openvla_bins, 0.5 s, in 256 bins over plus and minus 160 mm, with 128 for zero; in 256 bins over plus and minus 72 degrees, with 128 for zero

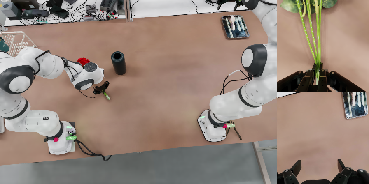R 518 -487 998, 2 38 92, 99 9 -6, 88. L -262 -1 1267, 2 39 92, 74 -63 25, 11. Camera 1198, -2 -38 -93

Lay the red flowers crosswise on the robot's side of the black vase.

59 172 108 128 132 128 255 123 99 40 127 129 129 1
